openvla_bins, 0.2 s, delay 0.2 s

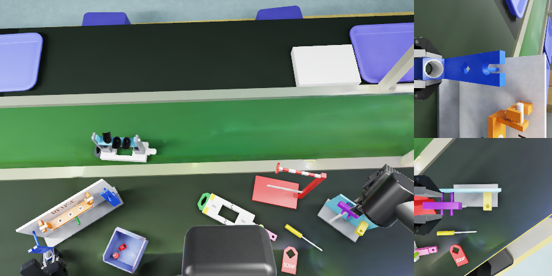R 475 216 1018, -7 48 88, -61 68 -41, 27. L -549 412 1138, -43 -39 81, 84 -51 20, 29. Camera 1252, -2 -38 -92

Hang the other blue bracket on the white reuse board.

128 128 128 128 128 128 66 126 126 130 128 128 128 0
